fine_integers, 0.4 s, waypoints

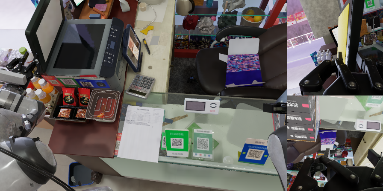R 349 -362 385, 49 -2 -87, 2 100 -2, 89. L 581 610 401, 100 -9 -2, -9 -95 -30, 39. Camera 4 8 1104, 47 12 -87, 6 -99 -11
34915,-36151,38509,155,26281,-255,8880,58134,60985,40096,-20923,4230,-20896,3885

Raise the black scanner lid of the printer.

34915,-36151,38510,156,26281,-255,8880,60290,65467,40131,-22531,1475,-22517,3835
